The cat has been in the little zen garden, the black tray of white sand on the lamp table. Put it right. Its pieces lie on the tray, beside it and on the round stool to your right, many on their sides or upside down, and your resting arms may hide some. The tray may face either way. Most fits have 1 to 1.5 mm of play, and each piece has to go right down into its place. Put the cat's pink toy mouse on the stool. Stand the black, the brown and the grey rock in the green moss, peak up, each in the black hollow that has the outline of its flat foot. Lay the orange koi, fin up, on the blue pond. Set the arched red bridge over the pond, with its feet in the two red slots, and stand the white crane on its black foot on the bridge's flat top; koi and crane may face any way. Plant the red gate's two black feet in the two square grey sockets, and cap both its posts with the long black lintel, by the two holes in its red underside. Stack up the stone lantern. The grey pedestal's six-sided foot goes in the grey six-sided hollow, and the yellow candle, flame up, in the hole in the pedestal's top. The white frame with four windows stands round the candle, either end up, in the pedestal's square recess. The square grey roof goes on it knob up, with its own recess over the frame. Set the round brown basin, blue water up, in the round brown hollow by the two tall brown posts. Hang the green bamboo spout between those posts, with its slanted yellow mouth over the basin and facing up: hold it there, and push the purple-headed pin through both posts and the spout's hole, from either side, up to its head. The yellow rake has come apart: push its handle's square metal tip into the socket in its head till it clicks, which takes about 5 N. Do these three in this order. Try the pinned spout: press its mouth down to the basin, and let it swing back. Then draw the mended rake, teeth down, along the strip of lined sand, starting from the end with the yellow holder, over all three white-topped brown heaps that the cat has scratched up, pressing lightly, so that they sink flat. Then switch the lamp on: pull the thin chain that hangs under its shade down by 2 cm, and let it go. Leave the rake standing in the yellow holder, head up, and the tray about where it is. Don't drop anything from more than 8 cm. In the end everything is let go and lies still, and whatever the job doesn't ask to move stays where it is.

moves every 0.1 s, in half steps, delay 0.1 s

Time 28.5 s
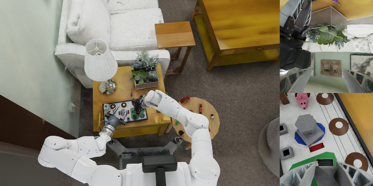C566 R488843368450586509520501598033e577749310 L468803356539524589408500540043e404718272

R488526496 L443494510497496500500e478498442
R495522496 L466498505
R498520496 L486500502
R497516498
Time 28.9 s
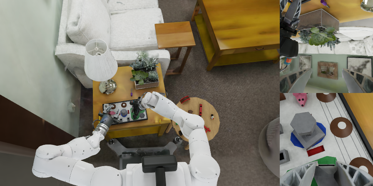C566 R486847368451587510519500598033e572751310 L460802358537526589408501538043e401716264

R498514499
R498508496
R498504496 Le497506490
Le497506490
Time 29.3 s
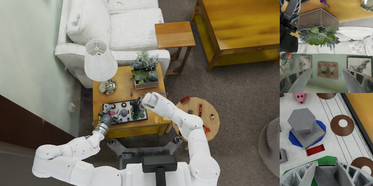C566 R485849368451587510520500598033e571751309 L460802358537525589408501538043e401716263

L500504497
L500504497
hold
hold
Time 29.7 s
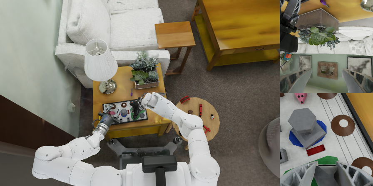C566 R485849368451587510519500598033e571751309 L460802358537525589408501538043e401717262

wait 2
R498504499
R497508498
R497508498
R498506499
hold
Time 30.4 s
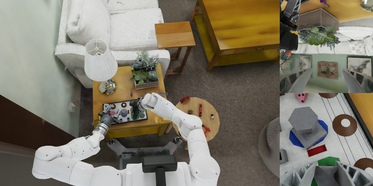C566 R485851367451587509519500598033e570752309 L459802358537526589408501538043e401717262

R500504500
hold
R500504500
R500504500
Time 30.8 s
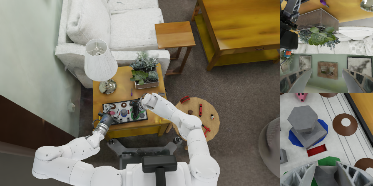C566 R485851367451587509519500598033e570752309 L459802358537526589408501538043e401717262

R500506500
hold
hold
hold
